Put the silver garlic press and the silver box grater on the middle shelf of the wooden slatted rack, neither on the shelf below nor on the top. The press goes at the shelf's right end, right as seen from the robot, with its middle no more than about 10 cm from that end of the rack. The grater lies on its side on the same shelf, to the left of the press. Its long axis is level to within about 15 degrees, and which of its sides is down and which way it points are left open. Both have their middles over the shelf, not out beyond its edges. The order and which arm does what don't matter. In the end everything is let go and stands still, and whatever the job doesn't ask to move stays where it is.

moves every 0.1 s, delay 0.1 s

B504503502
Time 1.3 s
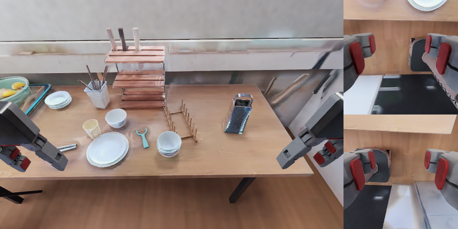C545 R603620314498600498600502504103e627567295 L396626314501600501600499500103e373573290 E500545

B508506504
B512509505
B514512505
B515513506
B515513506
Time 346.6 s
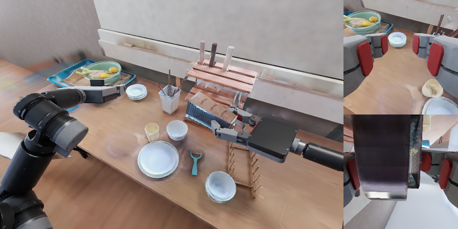C545 R548620367427523565434499425044e597621251 L439607401507551586600500492060e409602283 E500545

hold
hold
hold
hold
hold
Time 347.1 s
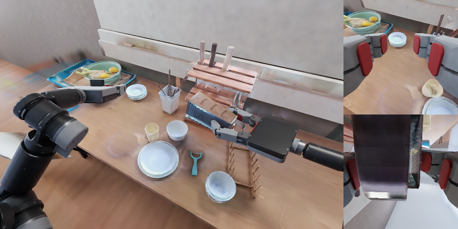C545 R548620367427523565434499425044e597621251 L439607401507551586600500492057e409602283 E500545

hold
hold
hold
hold
hold
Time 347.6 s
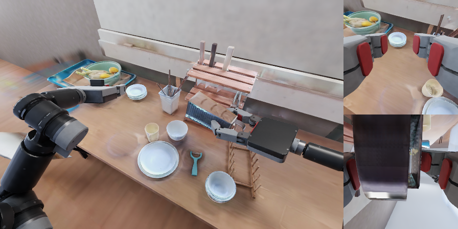C545 R548620367427523565434499425044e597621251 L439607401507551586600500492060e409602283 E500545

hold
hold
hold
hold
hold
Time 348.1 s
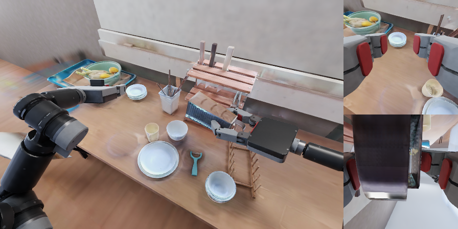C545 R548620367427523565434499425044e597621251 L439607401507551586600500492056e409602283 E500545

hold
hold
hold
hold
hold
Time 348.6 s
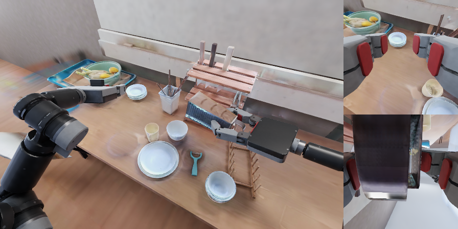C545 R548620367427523565434499425044e597621251 L439607401507551586600500492060e409602283 E500545

hold
hold
hold
hold
hold
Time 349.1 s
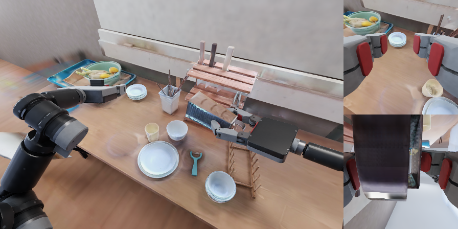C545 R548620367427523565434499425044e597621251 L439607401507551586600500492056e409602283 E500545

hold
hold
hold
hold
hold
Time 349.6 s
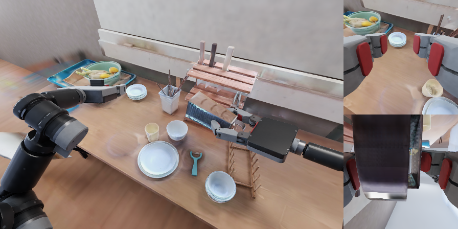C545 R548620367427523565434499425044e597621251 L439607401507551586600500492060e409602283 E500545

hold
hold
hold
hold
hold
